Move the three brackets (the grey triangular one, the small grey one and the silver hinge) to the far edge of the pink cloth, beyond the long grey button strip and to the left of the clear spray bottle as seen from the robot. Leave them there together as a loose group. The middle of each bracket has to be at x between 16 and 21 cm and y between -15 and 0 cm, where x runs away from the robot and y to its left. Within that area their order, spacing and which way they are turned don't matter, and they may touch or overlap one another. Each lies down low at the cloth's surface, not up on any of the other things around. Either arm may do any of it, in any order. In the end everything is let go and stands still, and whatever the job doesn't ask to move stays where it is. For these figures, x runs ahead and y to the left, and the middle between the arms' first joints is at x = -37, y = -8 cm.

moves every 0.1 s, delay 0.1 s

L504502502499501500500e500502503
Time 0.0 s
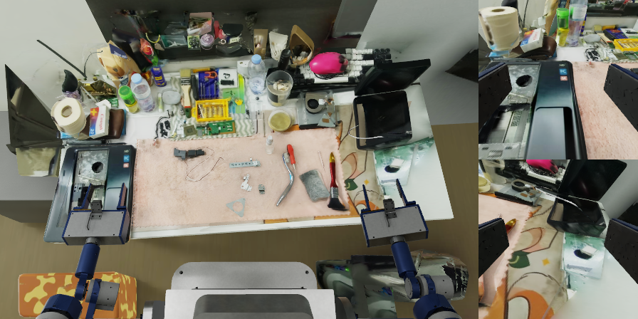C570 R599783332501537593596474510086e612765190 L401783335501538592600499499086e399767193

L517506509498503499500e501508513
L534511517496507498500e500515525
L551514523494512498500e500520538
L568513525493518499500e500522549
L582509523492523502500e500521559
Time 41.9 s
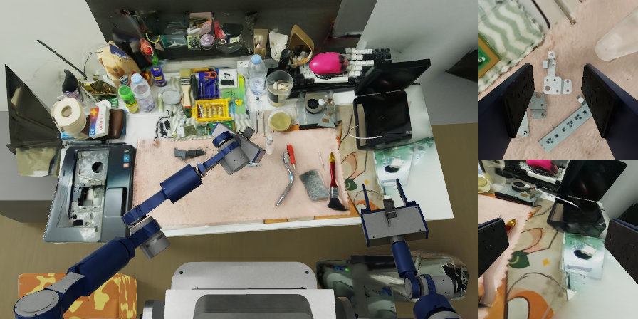C570 R599783332501537593596474510086e612765190 L505807375524592532580499440043e436743300

L474488496e475511502
L468486492499498500500e469512501
L464485487e466512500
L462484483e464512499
L463485480499500501500e465509498
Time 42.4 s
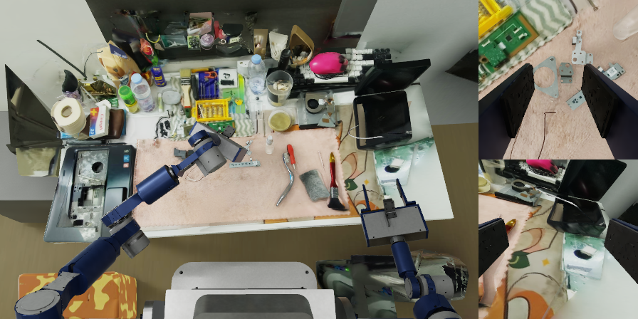C570 R599783332501537593596474510086e612765190 L489798372524592532582498443043e420748301

L465487478499501502500e468506498
L469489479499502502500e472505497
L476492483e479503497
L486495490500500501500e488501498
L495499496e496500500
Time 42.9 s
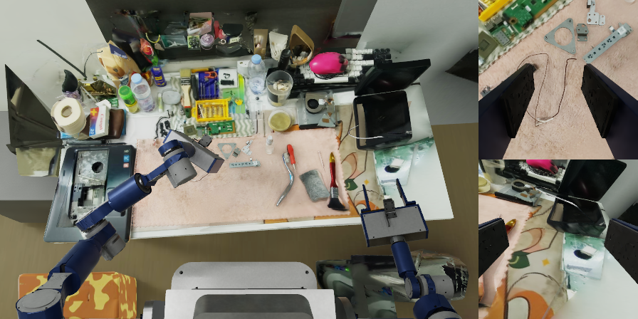C570 R599783332501537593596474510086e612765190 L474791362523593530581499441043e405752299

hold
hold
hold
hold
hold
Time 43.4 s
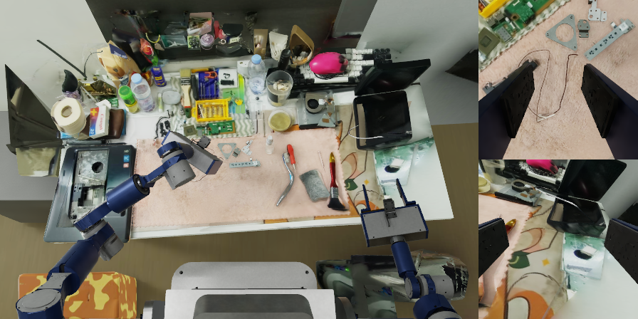C570 R599783332501537593596474510086e612765190 L473791361522593530581500441043e404752299

hold
hold
hold
hold
hold
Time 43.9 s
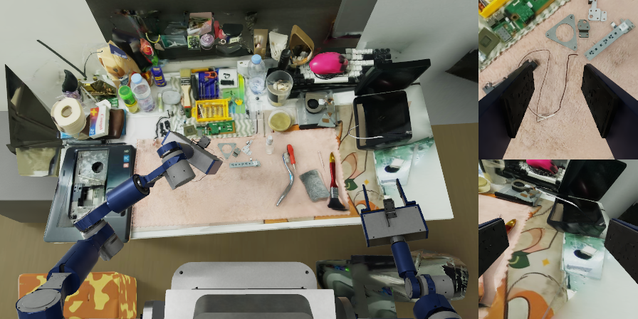C570 R599783332501537593596474510086e612765190 L473791361522593530581500441043e404752299

hold
hold
hold
hold
hold
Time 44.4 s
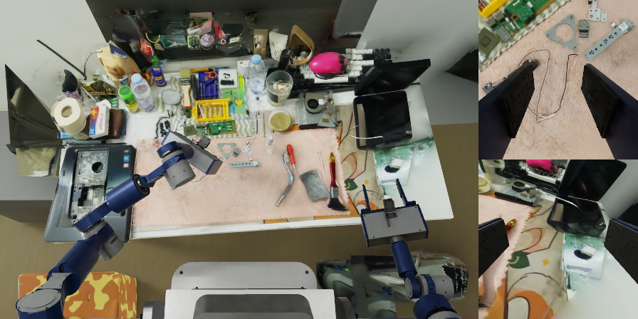C570 R599783332501537593596474510086e612765190 L473791361522593530581500441043e404752299

done
